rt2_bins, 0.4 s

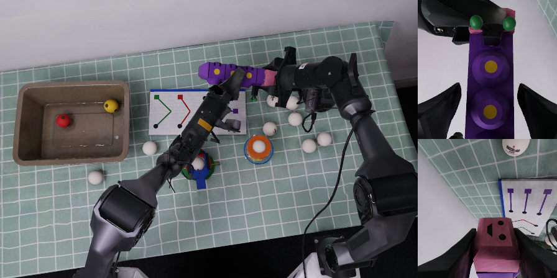R 450 -186 163, 37 48 -79, -92 29 -25, 40. L 461 -104 185, 74 -67 10, 31 21 -92, 72. Camera 123 6 1002, 22 -3 -97, -14 -99 0

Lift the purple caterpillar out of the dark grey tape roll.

0 128 128 128 128 128 128 182 129 127 128 128 128 128 70
